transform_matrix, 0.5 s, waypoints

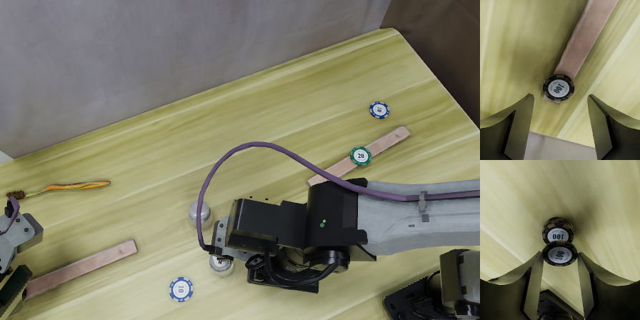R 132 -51 54, 9 15 -98, 85 -52 0, 39. L 286 380 46, 11 -32 -94, -91 -41 3, 62. Camera 56 80 702, 40 -18 -90, -41 -91 0
right matrix: 0.512 0.854 0.094 0.132 0.841 -0.521 0.148 -0.051 0.175 0.003 -0.985 0.054; gripper: 0.039
left matrix: 0.390 -0.914 0.113 0.286 -0.857 -0.406 -0.318 0.380 0.337 0.028 -0.941 0.046; gripper: 0.062

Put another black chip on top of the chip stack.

right matrix: 0.521 0.849 0.088 0.132 0.838 -0.529 0.136 -0.047 0.161 0.003 -0.987 0.032; gripper: 0.026
left matrix: 0.380 -0.917 0.124 0.287 -0.861 -0.400 -0.313 0.381 0.337 0.012 -0.941 0.028
